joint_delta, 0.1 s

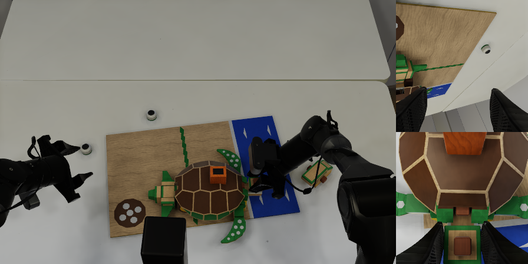R joints 9 110 -68 40 57 -109, 328 -131 90, -5 54 -84, 100 9 0, 30. L joints 8 65 -37 -50 37 -74, 294 253 187, 63 -37 -69, 75 52 41, 54. Camera -239 -34 1082, 58 3 -82, 6 -100 0

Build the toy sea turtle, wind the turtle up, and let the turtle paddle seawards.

R498513524508474482470 L500500500500500500501
